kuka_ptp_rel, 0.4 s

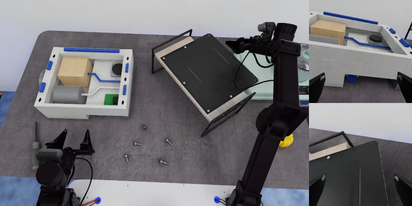R joints -16 140 142 -46 -53 -12, 606 -333 224, 63 65 -43, 50 -76 -41, 88. L joints 0 1 2 -10 6 -12, 235 281 148, 98 -11 -15, -7 -98 20, 88. Camera -6 6 861, 45 -1 -89, 0 -100 1

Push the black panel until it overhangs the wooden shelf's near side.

R: PTP_REL {A1 0.02, A2 0.08, A3 0.06, A4 0.01, A5 0.06, A6 0.04}
